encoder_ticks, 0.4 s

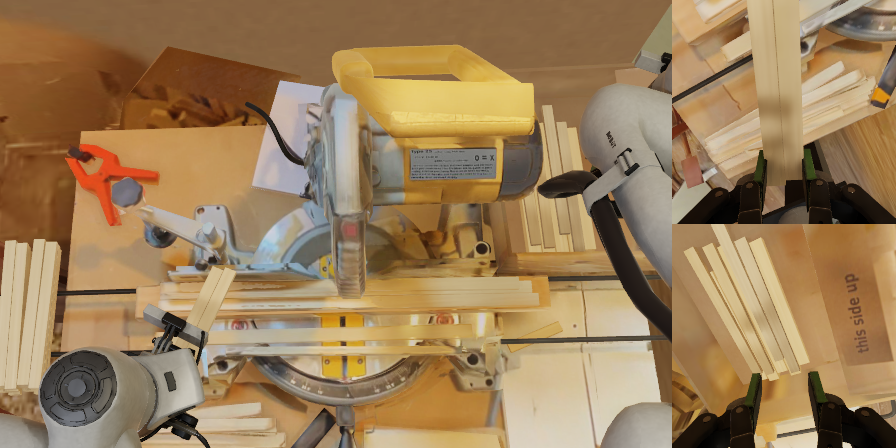R joints -16 18 1 -107 6 124 3, 600 -455 183, 0 9 -100, -34 -94 -8, 45. L joints -17 -36 -4 -167 -2 133 11, 306 192 185, 4 0 -100, -47 -88 -2, 33. Camera 182 -33 1290, 31 -2 -95, -6 -100 0
1865,2257,2054,826,2115,3462,2078,45,1857,1644,2002,153,2022,3564,2175,33

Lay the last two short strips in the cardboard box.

1867,1911,2038,369,2139,3585,2371,46,1685,1734,1986,201,1984,3616,2361,0
